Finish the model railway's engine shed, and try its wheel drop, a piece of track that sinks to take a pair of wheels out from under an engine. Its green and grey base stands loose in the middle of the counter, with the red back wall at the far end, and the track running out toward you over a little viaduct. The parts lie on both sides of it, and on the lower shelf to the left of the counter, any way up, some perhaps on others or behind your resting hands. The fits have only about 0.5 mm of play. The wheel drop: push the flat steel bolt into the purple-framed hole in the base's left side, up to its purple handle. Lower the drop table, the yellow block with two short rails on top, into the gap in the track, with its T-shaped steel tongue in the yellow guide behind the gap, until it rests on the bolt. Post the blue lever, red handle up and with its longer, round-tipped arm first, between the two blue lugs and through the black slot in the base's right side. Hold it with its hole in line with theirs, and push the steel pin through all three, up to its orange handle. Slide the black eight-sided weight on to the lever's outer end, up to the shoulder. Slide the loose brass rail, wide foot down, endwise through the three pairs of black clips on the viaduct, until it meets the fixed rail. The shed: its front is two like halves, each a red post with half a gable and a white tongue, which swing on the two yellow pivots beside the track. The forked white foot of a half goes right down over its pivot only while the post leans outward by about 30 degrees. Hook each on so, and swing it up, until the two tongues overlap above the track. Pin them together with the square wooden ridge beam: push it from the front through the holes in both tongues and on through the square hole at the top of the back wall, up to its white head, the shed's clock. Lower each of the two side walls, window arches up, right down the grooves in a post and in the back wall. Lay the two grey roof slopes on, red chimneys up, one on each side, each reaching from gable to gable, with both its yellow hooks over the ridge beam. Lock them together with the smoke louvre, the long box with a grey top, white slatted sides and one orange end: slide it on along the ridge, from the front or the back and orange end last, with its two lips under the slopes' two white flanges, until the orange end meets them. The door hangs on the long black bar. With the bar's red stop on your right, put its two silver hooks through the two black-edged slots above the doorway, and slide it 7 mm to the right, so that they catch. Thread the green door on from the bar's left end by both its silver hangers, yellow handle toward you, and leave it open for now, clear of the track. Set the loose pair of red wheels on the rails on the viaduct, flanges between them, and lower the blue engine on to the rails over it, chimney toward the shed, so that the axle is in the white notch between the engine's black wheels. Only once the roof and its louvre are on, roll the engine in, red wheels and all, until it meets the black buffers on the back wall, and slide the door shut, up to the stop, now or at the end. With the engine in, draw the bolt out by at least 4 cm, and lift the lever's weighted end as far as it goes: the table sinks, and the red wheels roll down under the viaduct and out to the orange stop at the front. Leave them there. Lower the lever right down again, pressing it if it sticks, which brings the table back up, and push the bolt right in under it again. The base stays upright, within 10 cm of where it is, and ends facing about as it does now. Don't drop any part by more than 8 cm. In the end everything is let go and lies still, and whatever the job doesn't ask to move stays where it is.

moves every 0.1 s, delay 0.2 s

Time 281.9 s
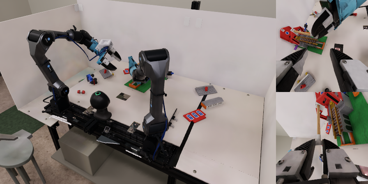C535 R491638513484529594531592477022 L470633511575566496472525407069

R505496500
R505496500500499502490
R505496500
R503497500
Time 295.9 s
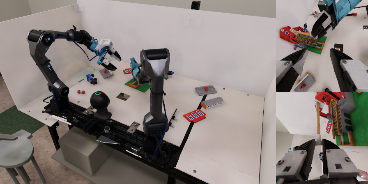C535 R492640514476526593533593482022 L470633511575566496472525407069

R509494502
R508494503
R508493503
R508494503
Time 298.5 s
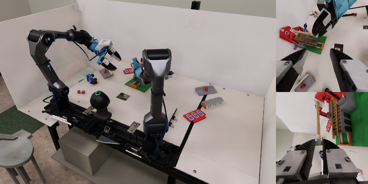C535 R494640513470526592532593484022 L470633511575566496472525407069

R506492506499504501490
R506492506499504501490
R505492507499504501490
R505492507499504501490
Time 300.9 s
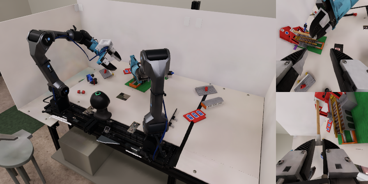C535 R491638515476530592528593477022 L470633511575566496472525407069

R509492506500504502490
R510492505500504502490
R510492505501504502490
R510492505501504502490
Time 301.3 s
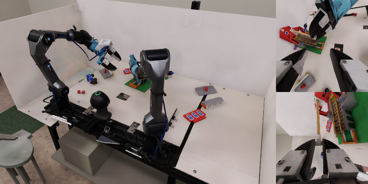C535 R490638515476531592528593476022 L470633511575566496472525407069

R510492505501504501490
R510492505500504501490
R510492505500503501490
R510493505500503501490
R510493505501504502490
R511493505501503501490
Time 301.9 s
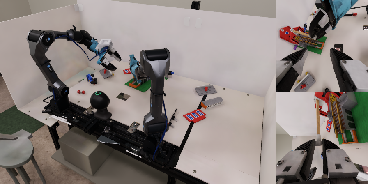C535 R490638515476531592528593476022 L470633511575566496472525407069

R510493505501503501490
R511493505501504501490
R510493505501503501490
R512492505500503501490
R513492505500503501490
R514492505500503501490
R514492505
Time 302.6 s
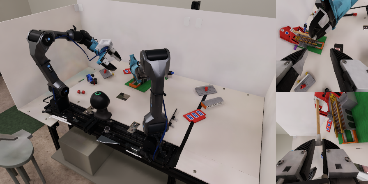C535 R490638515476531592527593476022 L470633511575566496472525407069

R514492505500502501490
R514492504
R515492504
R515492504500502501490
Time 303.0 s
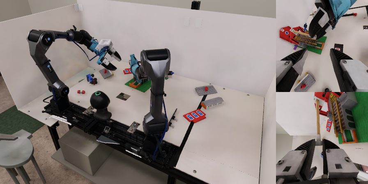C535 R491638515475531592527593476022 L470633511575566496472525407069

R515492504
R515492504
R515493504501502500490
R516493504
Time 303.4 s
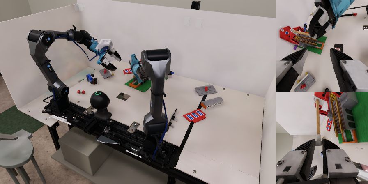C535 R491637515473531591527593476022 L470633511575566496472525407069

R516492504
R516492504501503500490
R516492504501503500490
R516492504501502500490
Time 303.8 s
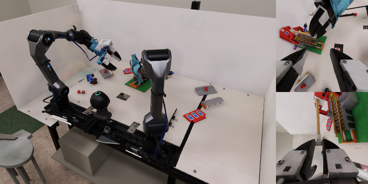C535 R491638514471531590527593476022 L470633511575566496472525407069

R516492504
R516492505
R516493505501503499490
R517494505501503499490
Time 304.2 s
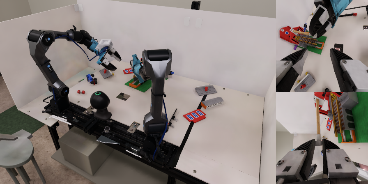C535 R492637514469531590527594477022 L470633511575566496472525407069

R517494505501503499490
R517494505501503498490
R515494506501504498490
R514494506501504498490
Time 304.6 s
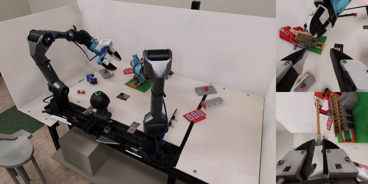C535 R492638514467531589527594478022 L470633511575566496472525407069

R514495507502504498490
R514495507502505498490
R513495508502505498490
R513495508502506498490
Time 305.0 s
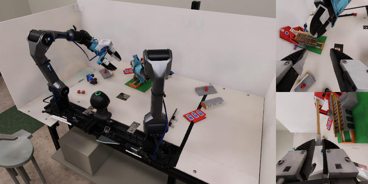C535 R492638513467530589528594478022 L470633511575566496472525407069

R513495508502506498490
R513495508502506498490
R513494509501506499490
R512494509501506499490
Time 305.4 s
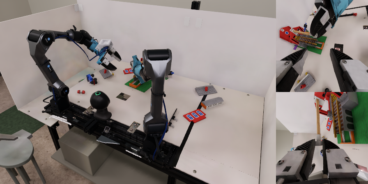C535 R492638514468530590529593479022 L470633511575566496472525407069

R512494509501506499490
R513494509501506499490
R513495509502506499490
R513495509502506499490
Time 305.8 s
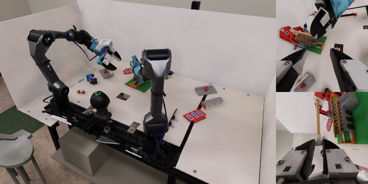C535 R492639514470529591529593480022 L470633511575566496472525407069

R513494508501506499490
R513493508501505500490
R514493508501505500490
R514493508501505500490
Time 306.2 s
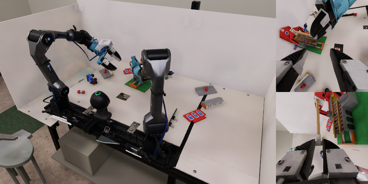C535 R491639514471529591530593480022 L470633511575566496472525407069

R514493508501505500490
R514493507501505500490
R514493507501505500490
R514493507501505500490
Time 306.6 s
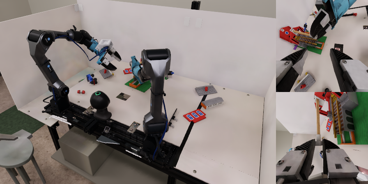C535 R491639514471529591530593480022 L470633511575566496472525407069

R514493507501505500490
R514493507501505500490
R514493507501505500490
R514493507501504500490
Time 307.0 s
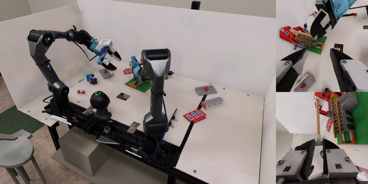C535 R491639514471529591530593480022 L470633511575566496472525407069

R514493507501504500490
R513493506501504501490
R511493505501504500490
R510494504501504500490
R508495503501503500490
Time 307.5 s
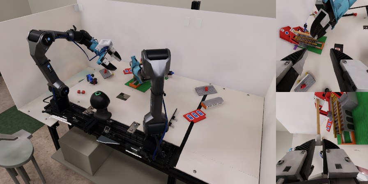C535 R491639514471529591530593480022 L470633511575566496472525407069

R507496502
R506496502
R504497501500502500490
R503498500
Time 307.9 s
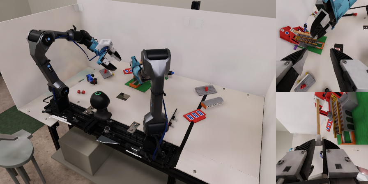C535 R492639514472529592530593480022 L470633511575566496472525407069

R501498499
R500499498500501500490
R501498498499500501490
R502498498499498501490
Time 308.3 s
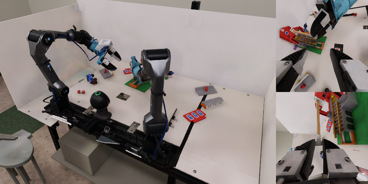C535 R492639514472528592530593480022 L470633511575566496472525407069

R502497497498497501490
R502496497498497501490
R501496497497497501490
R501496497497496501490
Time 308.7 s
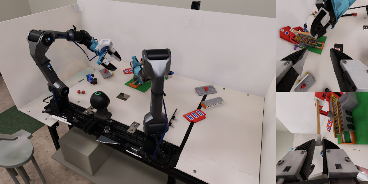C535 R492639514470528591529594481022 L470633511575566496472525407069

R500497498498498500490
R499498499
R498499500
R498499500
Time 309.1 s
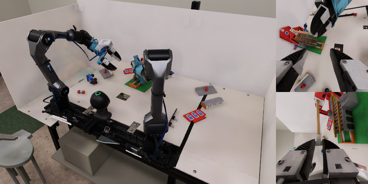C535 R493638513466528590527594480022 L470633511575566496472525407069

R498499500
R498499500
R498499500
R498499500
R499499499
hold
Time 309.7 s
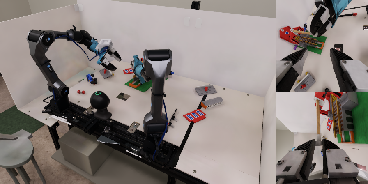C535 R493638513467529590528594480022 L470633511575566496472525407069

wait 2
R498499498
R496499497
R496500496
R496501495
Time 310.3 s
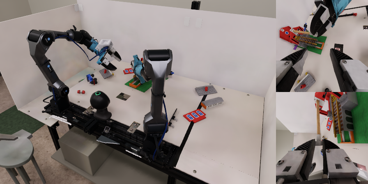C535 R493637513467530590528594479022 L470633511575566496472525407069

R495501494
R495502493
R494502493
R494503494
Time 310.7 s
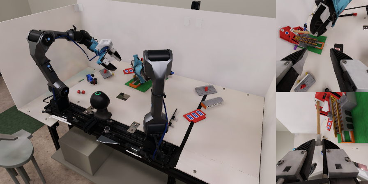C535 R493637513468529590527594479022 L470633511575566496472525407069

R493503495
R493503495
R493503495
R493504495
R494503496
R495502497
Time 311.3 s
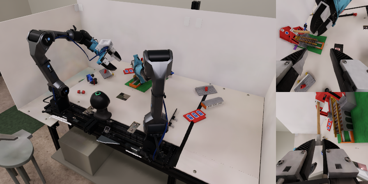C535 R494637512469529590527594479022 L470633511575566496472525407069

R496501498
R496500499
R497499500
R498499500
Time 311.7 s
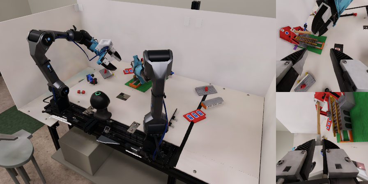C535 R493638511469530590528594478022 L470633511575566496472525407069

hold
hold
R500501501501501499490
R499503502502502498490
R499503503502503497490
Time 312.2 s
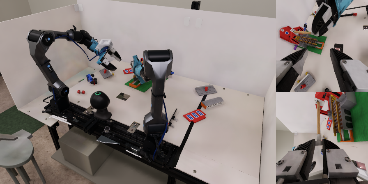C535 R493637511468529590528594479022 L470633511575566496472525407069

R501505503502503498490
R502505503
R502504503
R500503503
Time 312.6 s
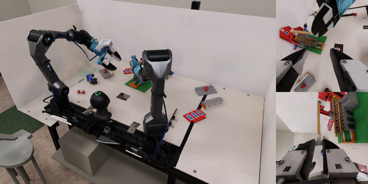C535 R492637512470527591531593482022 L470633511575566496472525407069

R500503503
R500502503
R500501504
R500501504
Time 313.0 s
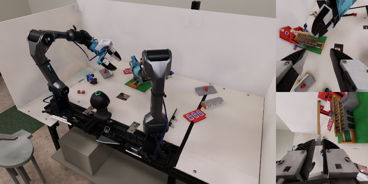C535 R491637512470527591531593482022 L470633511575566496472525407069

R501501504
R502502503
R502503503
R502503503
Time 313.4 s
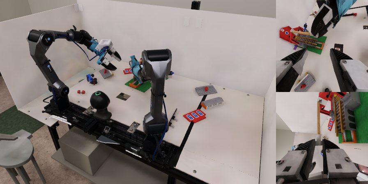C535 R491637512470527592531594483022 L470633511575566496472525407069

R503503503
R502503502
R502502501
R502502501
R502502501
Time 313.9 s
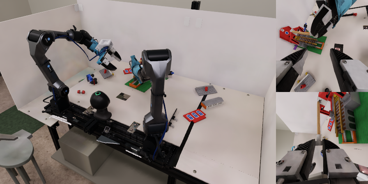C535 R491637513470527592531593482022 L470633511575566496472525407069

R501502500
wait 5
R499500498
R497499495501500500490
R500500494500501500490
R504501493
R503499494
R501497496
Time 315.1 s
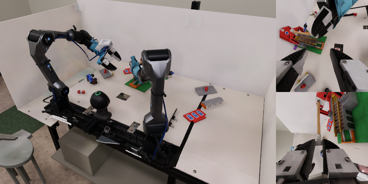C535 R491638512472528592530593481022 L470633511575566496472525407069

R500495497
R500494497
R500494497
R500495498
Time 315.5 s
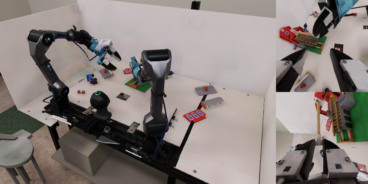C535 R491639511472529591530593480022 L470633511575566496472525407069

R499496498
R499497499
R499498499
R499498500
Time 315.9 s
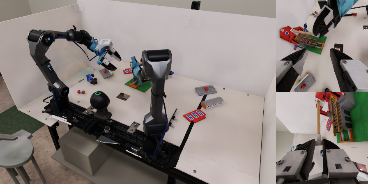C535 R492638511472528592530593480022 L470633511575566496472525407069

hold
hold
hold
hold
